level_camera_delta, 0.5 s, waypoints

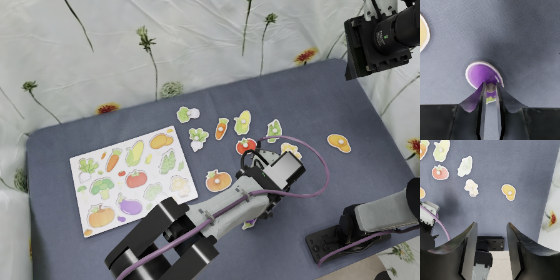R 290 505 393, -14 89 44, 95 0 31, 39. L 105 801 191, 6 96 27, 98 -1 -20, 12. Camera 822, 0 90 43, 100 0 0

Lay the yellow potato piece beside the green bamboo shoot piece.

R509529531515497501501 L510457505510540486488
